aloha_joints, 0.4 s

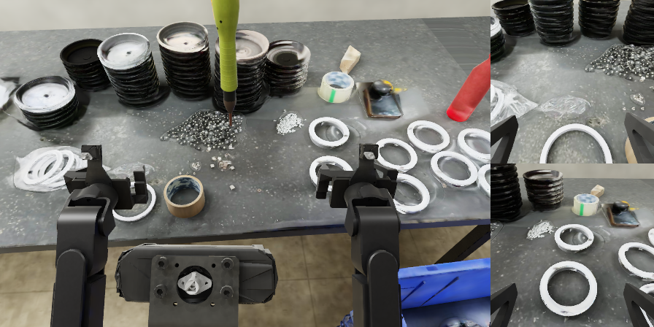R joints -4 6 -2 -120 -5 -1 53, 449 -231 132, 94 -1 -33, 0 -100 3, 99. L joints 2 -6 3 120 5 1 -54, 438 246 121, 93 4 -36, 4 -100 -1, 99. Camera 22 -28 665, 63 1 -78, 3 -100 0
[0.036, -0.103, 0.049, 2.099, 0.089, 0.024, -0.934, 0.99, -0.065, 0.108, -0.039, -2.096, -0.081, -0.010, 0.930, 0.99]

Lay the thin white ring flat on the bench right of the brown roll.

[0.072, -0.174, 0.081, 2.080, 0.228, -0.031, -1.052, 0.44, -0.065, 0.108, -0.039, -2.096, -0.081, -0.010, 0.930, 0.99]
